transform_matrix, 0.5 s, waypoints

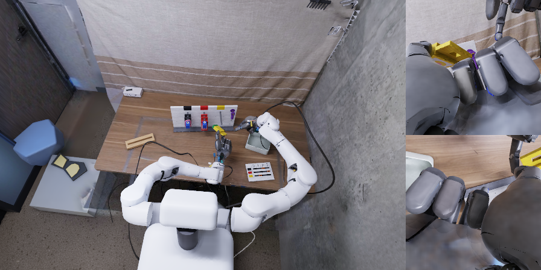R 601 -226 244, -15 68 -71, -66 47 59, 51, tips -27 -133 239, -24 -190 239, -4 -138 138, 19 -142 130, 32 -145 124. L 596 -126 224, 73 2 68, 55 -60 -58, 42, tips -52 142 230, -50 193 231, -18 138 131, 4 142 127, 23 144 123. Camera -184 -41 1394, 54 2 -84, 7 -100 2
right matrix: -0.736 -0.660 -0.153 0.601 -0.561 0.466 0.684 -0.226 -0.380 0.589 -0.713 0.244; gripper: 0.051; thumb: -0.027 -0.133 0.239; index: -0.024 -0.190 0.239; middle: -0.004 -0.138 0.138; ring: 0.019 -0.142 0.130; little: 0.032 -0.145 0.124
left matrix: -0.393 0.553 0.734 0.596 -0.799 -0.600 0.025 -0.126 0.455 -0.577 0.678 0.224; gripper: 0.042; thumb: -0.052 0.142 0.230; index: -0.050 0.193 0.231; middle: -0.018 0.138 0.131; ring: 0.004 0.142 0.127; little: 0.023 0.144 0.123

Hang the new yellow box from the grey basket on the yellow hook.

right matrix: -0.781 -0.623 -0.038 0.582 -0.459 0.532 0.711 -0.290 -0.423 0.573 -0.702 0.214; gripper: 0.054
left matrix: -0.324 0.474 0.819 0.602 -0.724 -0.682 0.108 -0.126 0.609 -0.557 0.564 0.220; gripper: 0.000; little: 0.023 0.145 0.123
